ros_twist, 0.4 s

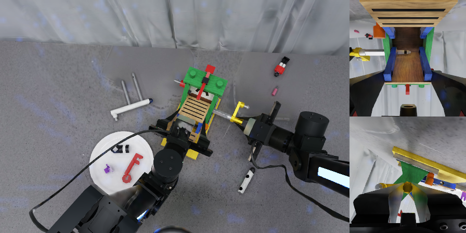R 437 -187 84, 55 70 -46, -83 40 -38, 14. L 440 -47 117, 88 -41 -25, 42 91 1, 70. Camera 235 0 768, 31 -1 -95, -2 -100 0

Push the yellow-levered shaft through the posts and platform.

right_twist: {linear: {x: 0.006, y: 0.014, z: -0.001}, angular: {x: -0.01, y: -0.01, z: 0.00}}
right_gripper: {position: 0.000}
left_twist: {linear: {x: -0.002, y: -0.002, z: 0.000}, angular: {x: 0.00, y: 0.00, z: -0.02}}
left_gripper: {position: 0.083}
